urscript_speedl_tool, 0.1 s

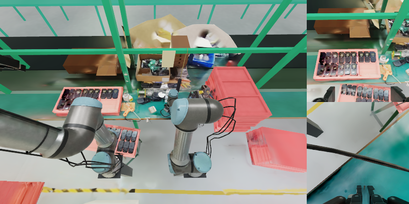R 151 1103 579, 0 100 0, -77 0 64, 12. L -542 341 368, -1 87 49, 100 1 0, 88. Camera 1126, -1 85 53, 100 1 0

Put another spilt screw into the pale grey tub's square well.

speedl(in_tool([0.001, 0.001, 0.015, 0.00, 0.00, 0.00]), a=5) # right
rq_move(220) # right
speedl(in_tool([0.000, 0.000, 0.000, 0.00, 0.00, 0.00]), a=5) # left
rq_move(0) # left
